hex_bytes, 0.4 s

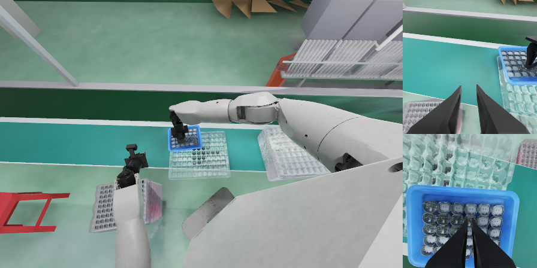R -130 833 371, 7 94 -34, -98 -1 -21, 8. L -337 757 253, -10 65 76, 99 0 13, 29. Base. Head -38 63. Camera 900, -1 89 45, 100 1 0

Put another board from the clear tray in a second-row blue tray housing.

7F080C81C800800800FFF800800800800800800AA5800800800800800
